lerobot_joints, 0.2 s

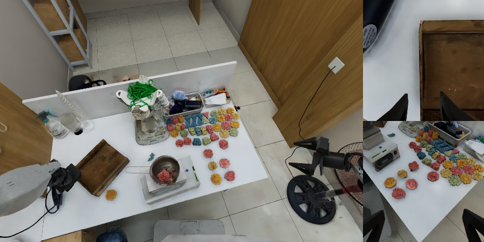R joints 30 -47 -12 100 -18 -2 59, 396 -385 294, 39 73 -56, 88 -47 1, 89. L joints 12 75 -63 -90 139 3 -39, 333 544 115, 10 14 -98, 81 -59 0, 36. Torso joints -41. Base. Head 0 60. Camera 160 59 964, 50 0 -87, 0 -100 0
{"right_j1.pos": 30.1, "right_j2.pos": -46.6, "right_j3.pos": -12.3, "right_j4.pos": 100.2, "right_j5.pos": -17.5, "right_j6.pos": -2.2, "right_j7.pos": 59.5, "right_grip.pos": 99, "left_j1.pos": 11.6, "left_j2.pos": 75.5, "left_j3.pos": -63.1, "left_j4.pos": -90.4, "left_j5.pos": 139.3, "left_j6.pos": 2.6, "left_j7.pos": -38.9, "left_grip.pos": 40, "t1.pos": -41.3, "forward.pos": 0.0, "left.pos": 0.0, "turn_left.pos": 0.0, "pan.pos": 0.0, "tilt.pos": 60.2}

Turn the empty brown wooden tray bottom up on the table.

{"right_j1.pos": 30.1, "right_j2.pos": -46.6, "right_j3.pos": -12.3, "right_j4.pos": 100.2, "right_j5.pos": -17.5, "right_j6.pos": -2.2, "right_j7.pos": 59.5, "right_grip.pos": 99, "left_j1.pos": 11.5, "left_j2.pos": 74.7, "left_j3.pos": -63.2, "left_j4.pos": -89.1, "left_j5.pos": 139.2, "left_j6.pos": 2.6, "left_j7.pos": -38.5, "left_grip.pos": 39, "t1.pos": -41.3, "forward.pos": 0.0, "left.pos": 0.0, "turn_left.pos": 0.0, "pan.pos": 0.0, "tilt.pos": 60.3}
